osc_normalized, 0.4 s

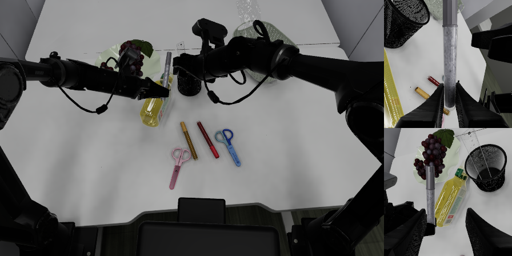R 374 5 198, 48 53 -69, 22 -84 -49, 50. L 347 69 147, 14 -88 -46, -48 -46 74, 14. Camera -114 -1 697, 54 -1 -84, -1 -100 1

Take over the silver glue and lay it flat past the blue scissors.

[-0.053, 0.017, 0.023, 0.015, 0.057, 0.019, 0.00, 0.009, -0.031, -0.007, -0.040, -0.006, 0.000, 1.00]
